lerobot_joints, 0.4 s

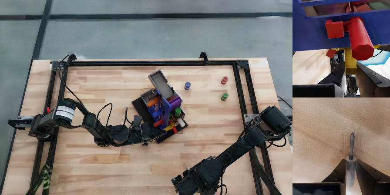R joints 35 114 73 -50 8 -83, -176 -160 31, 14 7 -99, -47 88 0, 11. L joints -9 130 45 82 -19 -86, -22 -46 100, 18 -98 -4, -8 -6 100, 12. Camera -310 11 1041, 43 1 -90, 0 -100 -1
{"right_j1.pos": 35.4, "right_j2.pos": 114.0, "right_j3.pos": 72.5, "right_j4.pos": -50.0, "right_j5.pos": 8.1, "right_j6.pos": -83.3, "right_grip.pos": 14, "left_j1.pos": -9.1, "left_j2.pos": 130.2, "left_j3.pos": 44.6, "left_j4.pos": 82.4, "left_j5.pos": -19.4, "left_j6.pos": -85.7, "left_grip.pos": 15}

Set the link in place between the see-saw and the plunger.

{"right_j1.pos": 35.4, "right_j2.pos": 113.9, "right_j3.pos": 72.1, "right_j4.pos": -49.6, "right_j5.pos": 7.1, "right_j6.pos": -84.4, "right_grip.pos": 0, "left_j1.pos": -9.1, "left_j2.pos": 130.2, "left_j3.pos": 44.6, "left_j4.pos": 82.4, "left_j5.pos": -19.4, "left_j6.pos": -85.7, "left_grip.pos": 0}
